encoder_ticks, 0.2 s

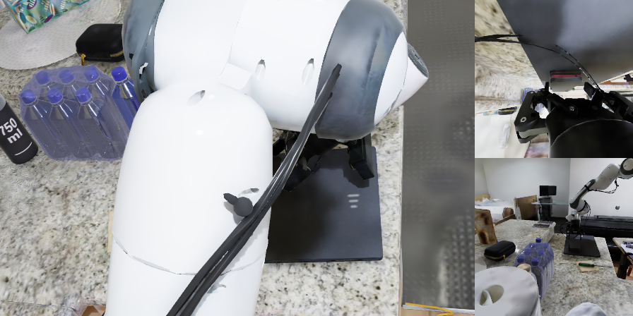R joints -37 32 18 -116 45 120 -138, 542 -22 55, 4 77 -64, -100 6 1, 87. Camera -144 -184 789, 69 21 -69, 6 -97 -24
1624,2408,2255,728,2557,3411,473,87

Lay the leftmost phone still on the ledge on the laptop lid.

1617,2376,2254,728,2557,3387,495,88
